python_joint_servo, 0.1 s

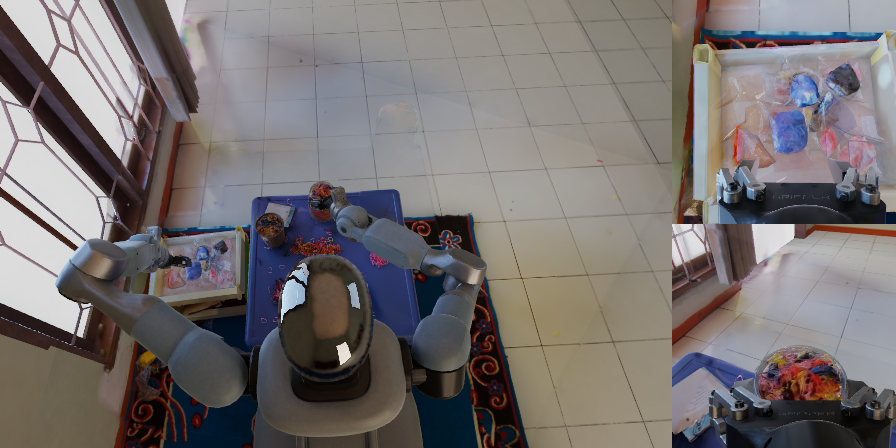R joints -7 64 -42 82 72 -23 32, 686 13 507, 76 33 -57, 39 -92 -1, 93. L joints -49 -37 140 -72 -124 20 9, 474 538 394, 24 -1 -97, -1 -100 0, 76. Camera -139 -14 1738, 49 -1 -87, -6 -100 -2
right.servo_j([-0.125, 1.120, -0.737, 1.423, 1.262, -0.406, 0.561])
right.gripper.move(0.093)
left.servo_j([-0.854, -0.653, 2.442, -1.255, -2.172, 0.353, 0.152])
left.gripper.move(0.076)

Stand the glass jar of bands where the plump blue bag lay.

right.servo_j([-0.121, 1.124, -0.761, 1.413, 1.269, -0.401, 0.558])
right.gripper.move(0.104)
